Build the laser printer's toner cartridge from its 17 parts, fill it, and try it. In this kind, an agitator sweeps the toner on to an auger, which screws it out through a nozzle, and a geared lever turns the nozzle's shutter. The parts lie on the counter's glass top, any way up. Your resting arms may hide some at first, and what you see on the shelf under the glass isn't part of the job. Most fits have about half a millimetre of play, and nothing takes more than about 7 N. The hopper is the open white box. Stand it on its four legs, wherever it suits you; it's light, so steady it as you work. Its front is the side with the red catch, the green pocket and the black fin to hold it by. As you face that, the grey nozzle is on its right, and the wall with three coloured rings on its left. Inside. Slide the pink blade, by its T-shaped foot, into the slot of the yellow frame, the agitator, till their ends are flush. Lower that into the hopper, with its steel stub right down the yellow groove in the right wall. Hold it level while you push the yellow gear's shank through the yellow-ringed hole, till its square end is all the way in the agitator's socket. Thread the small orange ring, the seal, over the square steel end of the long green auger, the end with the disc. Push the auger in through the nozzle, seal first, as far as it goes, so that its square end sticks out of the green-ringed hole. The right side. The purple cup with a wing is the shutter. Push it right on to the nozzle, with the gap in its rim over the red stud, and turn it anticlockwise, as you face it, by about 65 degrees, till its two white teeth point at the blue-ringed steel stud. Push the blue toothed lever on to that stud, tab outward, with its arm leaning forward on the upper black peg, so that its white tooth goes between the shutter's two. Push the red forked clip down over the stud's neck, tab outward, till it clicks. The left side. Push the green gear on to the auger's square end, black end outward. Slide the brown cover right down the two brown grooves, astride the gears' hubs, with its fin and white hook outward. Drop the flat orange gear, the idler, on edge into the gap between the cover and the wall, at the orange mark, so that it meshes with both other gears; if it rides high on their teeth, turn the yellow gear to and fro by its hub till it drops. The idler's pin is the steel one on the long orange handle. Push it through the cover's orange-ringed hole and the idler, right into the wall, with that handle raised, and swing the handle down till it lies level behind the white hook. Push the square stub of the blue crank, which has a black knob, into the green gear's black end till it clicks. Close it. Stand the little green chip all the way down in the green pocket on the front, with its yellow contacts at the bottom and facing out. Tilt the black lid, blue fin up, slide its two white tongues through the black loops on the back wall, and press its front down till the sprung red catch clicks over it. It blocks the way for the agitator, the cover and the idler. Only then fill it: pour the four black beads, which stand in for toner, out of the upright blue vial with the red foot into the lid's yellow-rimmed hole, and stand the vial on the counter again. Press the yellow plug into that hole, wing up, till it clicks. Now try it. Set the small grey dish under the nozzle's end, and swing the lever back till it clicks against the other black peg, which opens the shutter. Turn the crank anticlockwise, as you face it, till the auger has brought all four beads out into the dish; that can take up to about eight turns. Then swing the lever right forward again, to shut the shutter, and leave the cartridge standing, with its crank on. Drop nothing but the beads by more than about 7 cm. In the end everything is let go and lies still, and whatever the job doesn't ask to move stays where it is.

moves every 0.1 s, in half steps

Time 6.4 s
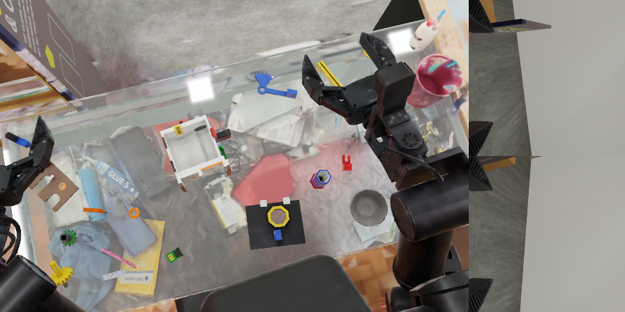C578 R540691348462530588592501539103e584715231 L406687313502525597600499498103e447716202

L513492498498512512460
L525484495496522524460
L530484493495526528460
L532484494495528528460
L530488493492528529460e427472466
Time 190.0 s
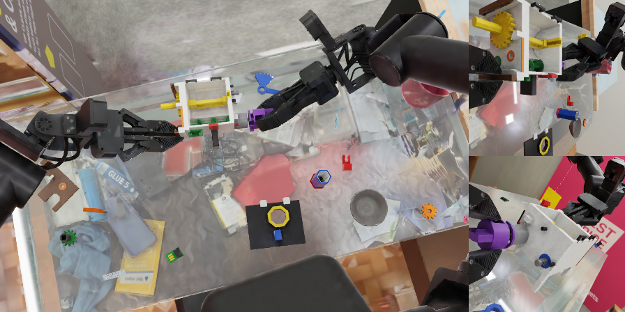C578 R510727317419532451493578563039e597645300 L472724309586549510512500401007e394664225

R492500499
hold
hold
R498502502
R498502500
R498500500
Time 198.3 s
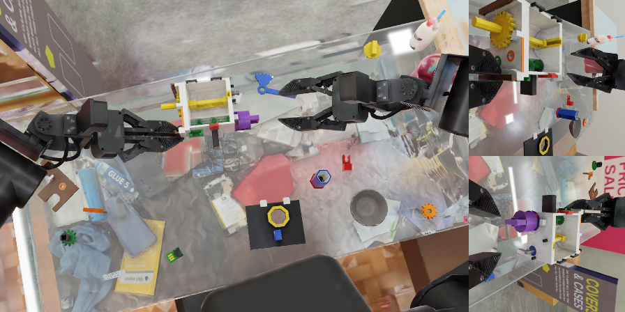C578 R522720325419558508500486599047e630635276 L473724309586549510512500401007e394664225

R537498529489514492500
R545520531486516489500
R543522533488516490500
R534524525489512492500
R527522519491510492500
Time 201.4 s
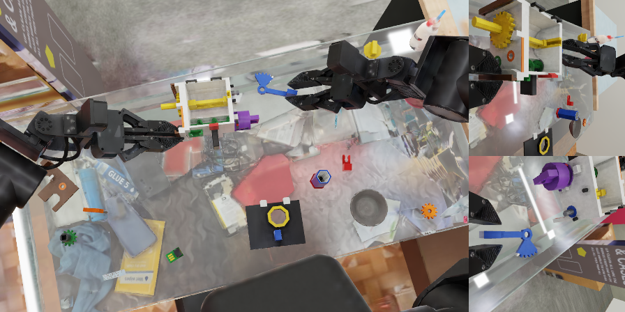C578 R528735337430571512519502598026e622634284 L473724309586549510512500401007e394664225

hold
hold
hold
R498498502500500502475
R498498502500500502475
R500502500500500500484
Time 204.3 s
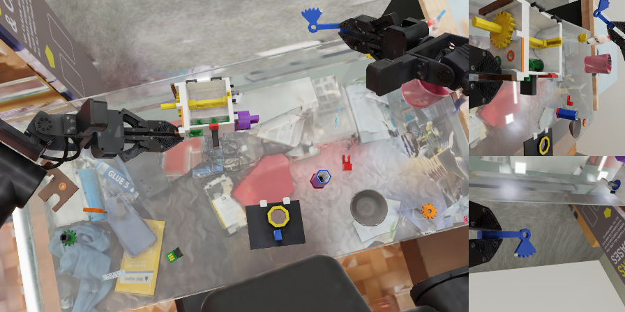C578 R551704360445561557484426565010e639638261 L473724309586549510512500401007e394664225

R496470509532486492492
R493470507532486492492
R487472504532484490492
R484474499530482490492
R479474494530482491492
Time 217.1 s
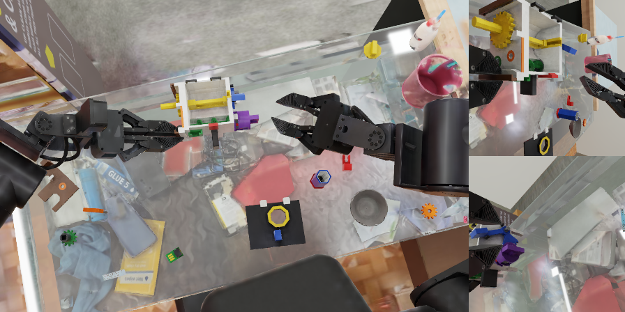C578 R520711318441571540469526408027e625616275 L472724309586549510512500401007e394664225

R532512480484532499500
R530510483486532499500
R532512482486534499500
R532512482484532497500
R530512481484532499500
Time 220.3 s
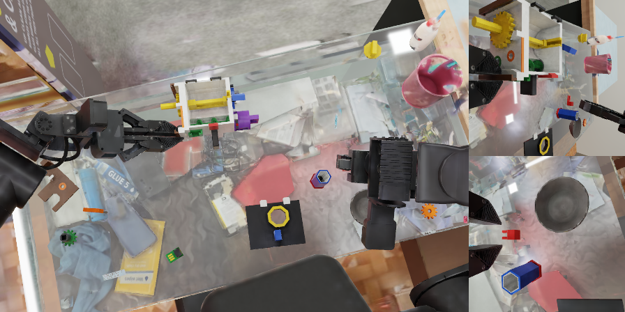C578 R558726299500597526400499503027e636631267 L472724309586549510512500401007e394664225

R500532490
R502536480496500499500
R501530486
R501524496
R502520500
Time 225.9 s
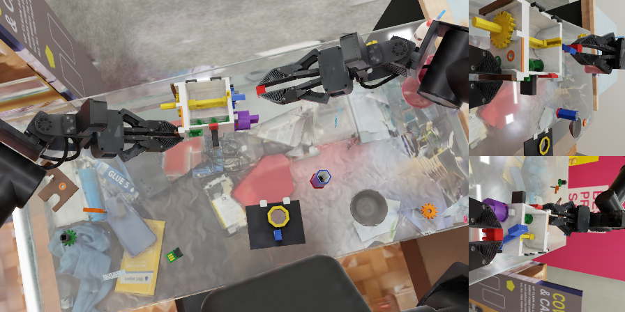C578 R511714330409539488484493599016e615639290 L472724309586549510512500401007e394664225

R477512506493502507490
R473504511492502511490
R472506509492502509490
R478508506495502507490
R483502505497502507490
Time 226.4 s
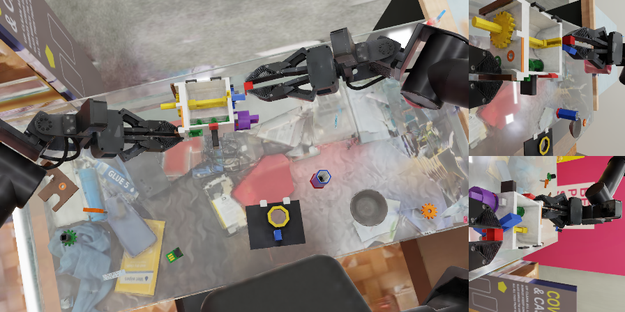C578 R505715332406532488487498599016e610644294 L472724309586549510512500401007e394664225

R485504503495502505490
R487504504495500505490
R485502505497500506490
R487504506497502504490
R489500502
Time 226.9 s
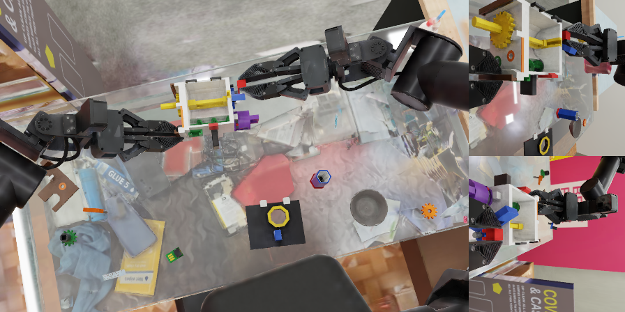C578 R502716333405528488488501599016e607647295 L472724309586549510512500401007e394664225

R496500501
hold
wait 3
R496506501499500504490
R494512501499500506490
R495520495
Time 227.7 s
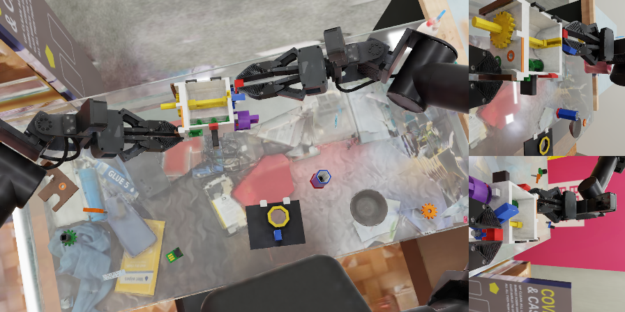C578 R500717334404525488488501599016e606650296 L472724309586549510512500401007e394664225

R496514497
R498510498
R500504500
hold
R500502500
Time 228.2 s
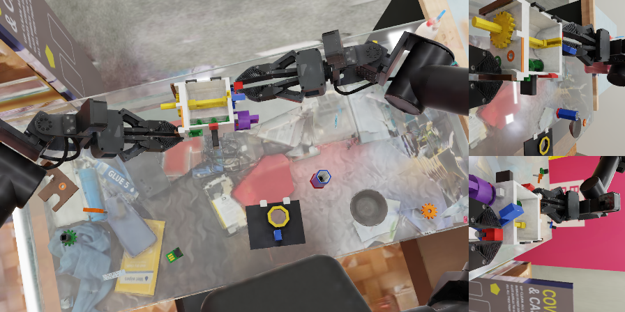C578 R500719333404525488488501599016e605651296 L472724309586549510512500401007e394664225

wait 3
R500502500
hold
hold
R500502500
R500504498
R500504498
R500508500
R500512500
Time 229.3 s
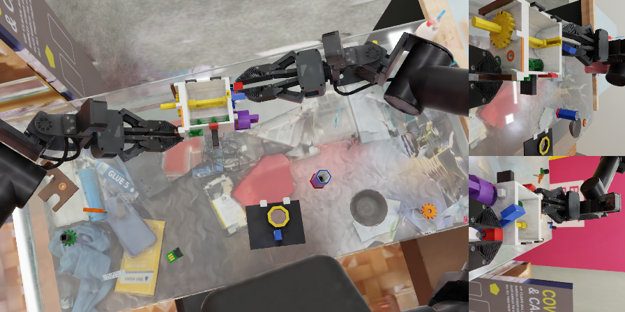C578 R500720333404525488488501599016e604652296 L473724309586549510512500401007e394664225

R500510500
hold
hold
hold
R500506500500502502490
R500512500
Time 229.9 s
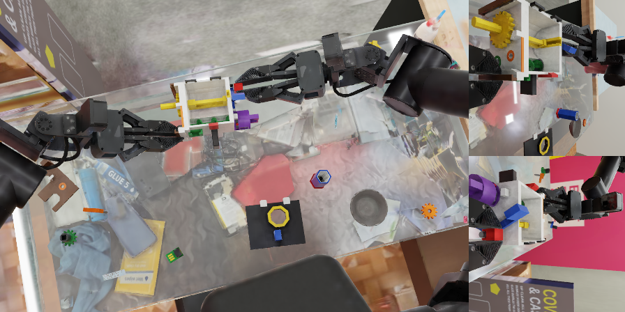C578 R500721333404524488488501599016e604653296 L473724309586549510512500401007e394664225

R500518500
R500512500
R500506500
R500506500
R500506500
R500506500
R500506498
R500506498
R502506498
R502506498
R500506498
R500506498
R502506498
R502506498
R500506498
R500506498498500500514
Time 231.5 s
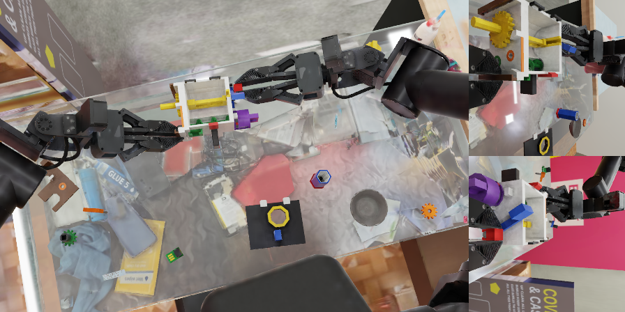C578 R500722334403523489489500599016e603655296 L473724309586549510512500401007e394664225

R502506498498500500510
R502506498498500498507
hold
hold
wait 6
L500500500500500500514
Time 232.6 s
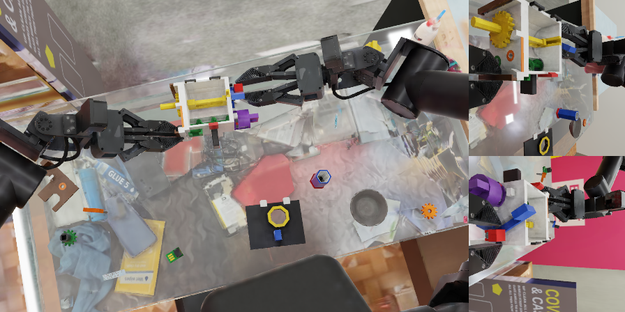C578 R500723333404524489489502599024e603655296 L472724309586549510512500401008e394664225

L500500500500500500508
L500500500500500500506
hold
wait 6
R514496503 L486492497
R524492503 L476486497
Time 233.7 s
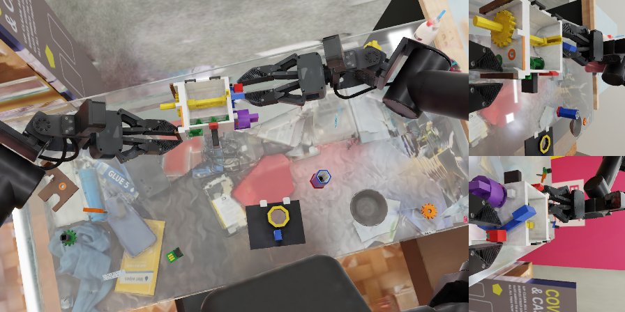C578 R502723334404524488489502599024e604655296 L471724308586549510511500401015e393663224

R526492505 L474484499
R514494503 L485488503
R512496502 L487490502
R512496500 L485490501
R514496503 L484490501
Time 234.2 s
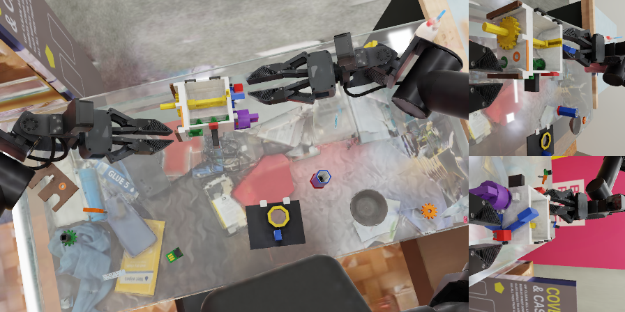C578 R506722334404525489489502599024e606654294 L467721308586550510511500401015e392662223

R512494502 L485490501
R514494503 L485490501
R514494503 L485490501
R508496501 L489492502
L495494503
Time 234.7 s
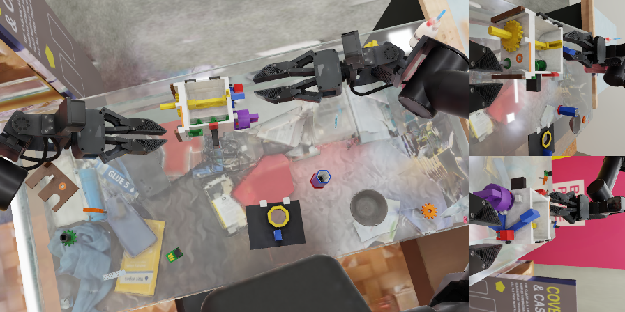C578 R509721335404525489489502599024e608653294 L465720308586550510511500401015e392661222

L498496502
L498496502
L498496502
L498496502
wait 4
L486502487506510509517
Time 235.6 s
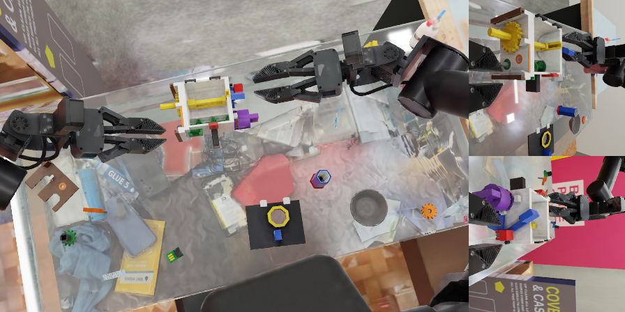C578 R509721335404524489489502599024e608653294 L464720307586551509510501401017e392661221

L473502472513520519517
L467500469516524521513
L468500467516524521500
L468502467516524521500
L468502467516524521500
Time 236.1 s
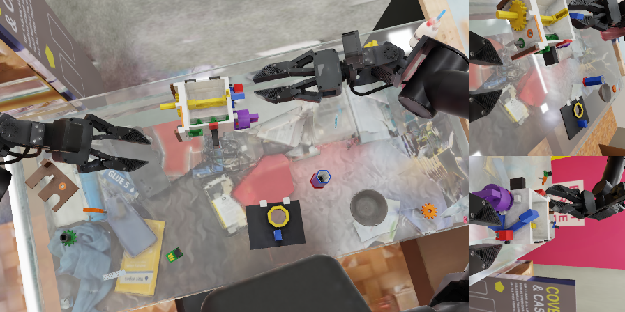C578 R509721335404524489489502599024e608653294 L456720299575566500486515402031e390657218

L468502467516524521500
L468500467516524521500
L468500467516524521500
L468500467518526522500
L468500467518526522500
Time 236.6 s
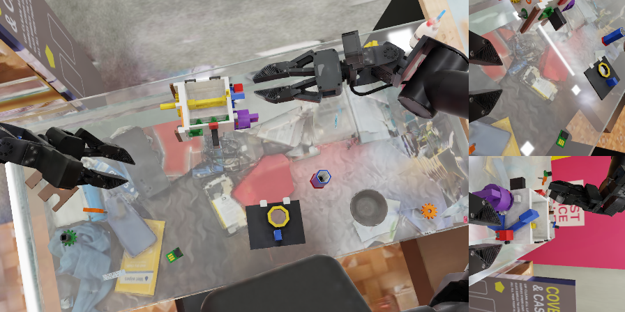C578 R509721335404524489489502599024e608653294 L447721290560580495460525412031e388654214

L467500469516524521500
L467500469516524521500
L468498467516524521500
L468498467516524521500
L467500469516524521500
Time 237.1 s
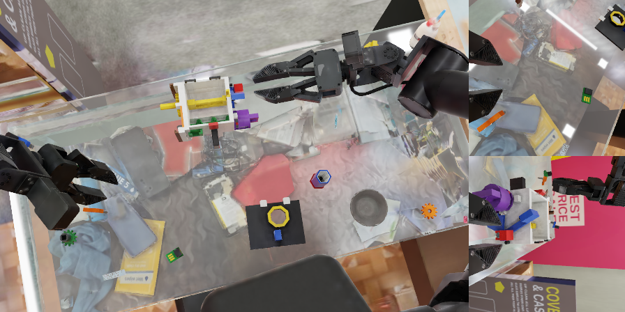C578 R509721335404524489489502599024e608653294 L438722282541591497436526428031e387650207

L469500468516524521500
L469500468516524521500
L468498467519524520500
L469498470519524520500
L468500467516524521500
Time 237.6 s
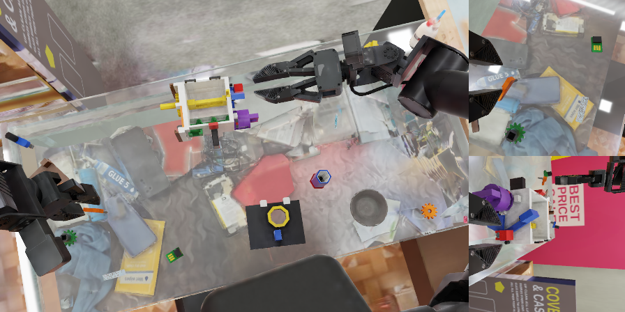C578 R509721335404524489489502599024e608653294 L429722274522597504417521448031e386647198

L469498468516524521500
L469498468517524519500
L469498468517524519500
L473500470515522519500
L478498475513518517500
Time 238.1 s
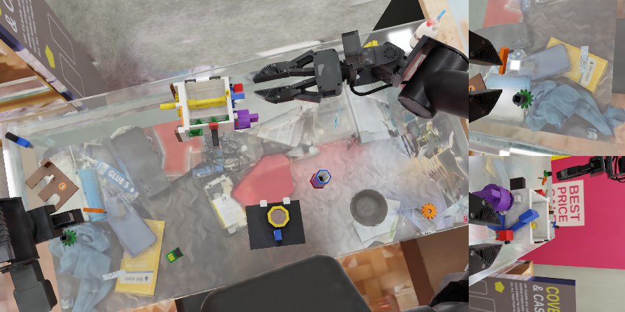C578 R509721335404524489489502599024e608653294 L421722266506599515405510470031e387643187

L483498481510516512500
L492498488507508505500
L494500491505506505500
L492500490505508507500
L492500488505508507500
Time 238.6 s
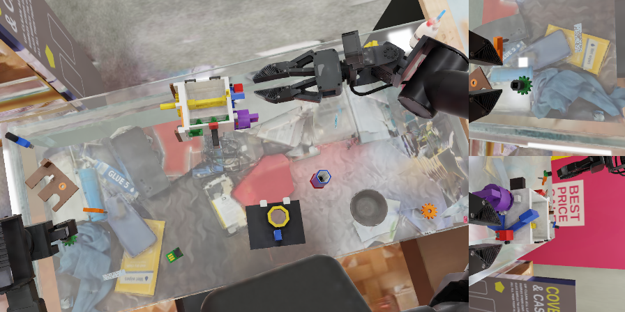C578 R509721335404524489489502599024e608653294 L418722263500598521402504479031e388641181

L492500490505508505500
L494500491505508505500e506482481
L494500491505508507500e506482481
L497506485501506504500
L502504490
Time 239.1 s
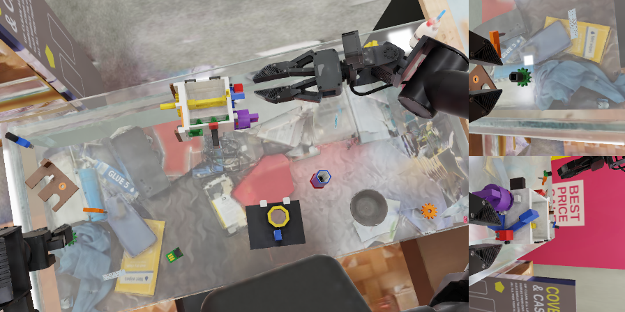C578 R509721335404524489489502599024e608653294 L416722261496597525401500484031e390639178

L501502496
hold
hold
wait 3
L503518493
L505532487
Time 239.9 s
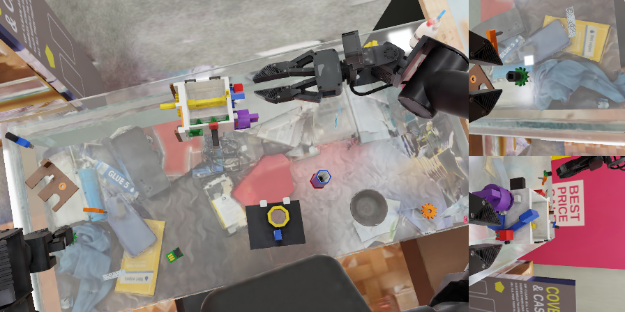C578 R509721335404524489489502599024e608653294 L416724260496597526401500485031e390638177

L507532483
L503526493
L502522500
L502518502
L502512500
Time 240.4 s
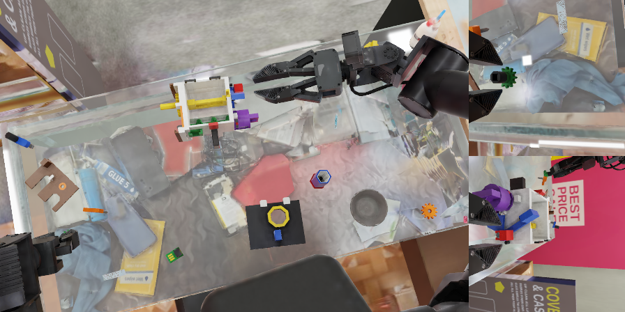C578 R509721335404524489489502599024e608653294 L416730259496597525401500485031e390639177

L500510502
L499512504
L501514506
L501514504
L502510502
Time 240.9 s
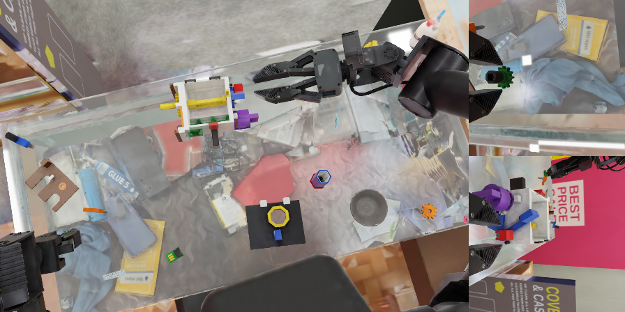C578 R509721335404524489489502599024e608653294 L416733259496597525401500485031e390640178

L502504502
hold
hold
hold
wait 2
L498500500500500500468
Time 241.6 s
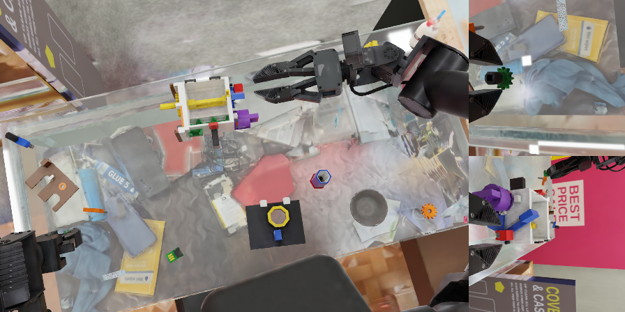C578 R509721335404524489489502599024e608653294 L417733260497597525401501485027e389640178

L498500500500500500468
L500500500500500500478
L500500500500500500484
L500500500500500500484
L500500500500500500484
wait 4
R501500496500498500525 L500470502498500500490
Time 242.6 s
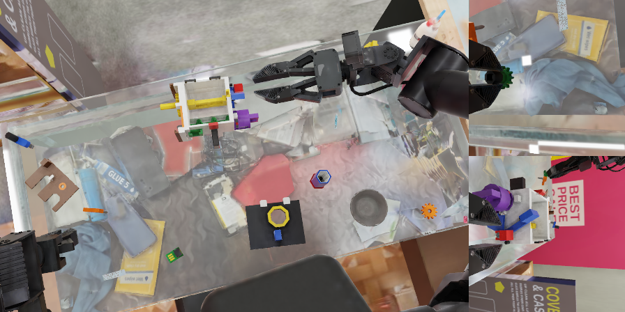C578 R509721334404524488488502599027e608653294 L417732259497597524401501485016e389640179

R501500492498498498525 L501440504496498497490
R501502492497500495518 L501450525494488491490
R501502492497500493506 L506474534487480481490
R503500493497500493500 L512492535482478476490
R503498494497500495500 L512498535482478478490
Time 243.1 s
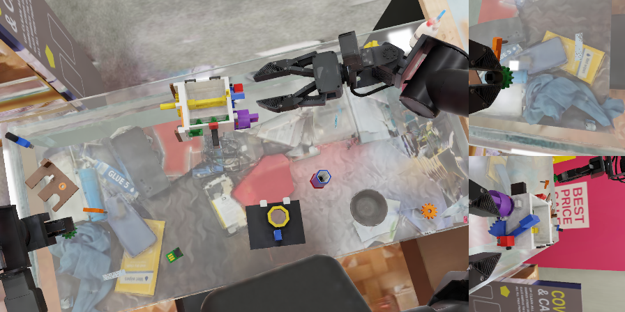C578 R509721332405528487488505599048e609650293 L419724264509599513406512469016e387643187

R501500494497498495500 L514502533482480478490
R501502492497498495500 L514502533480478476490
R501502492497500495500 L514504531480478476490
R504502491497500493500 L514504531482478478490
R504500491497498493500 L514504531480478478490
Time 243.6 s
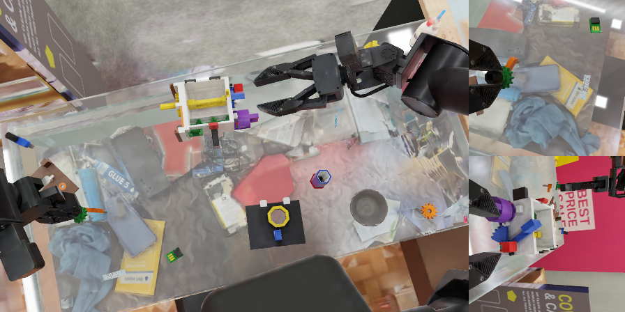C578 R509722330406532485487508599048e610648293 L423724272529596499418524448016e386649200

R501498494497498495500 L514502531480478476490
R501500492497500495500 L518504532480478476490
R501502492497500495500 L519504530480478478490
R503502493497500495500 L523506531480478478490
R501500492497500493500 L523504531480478478490
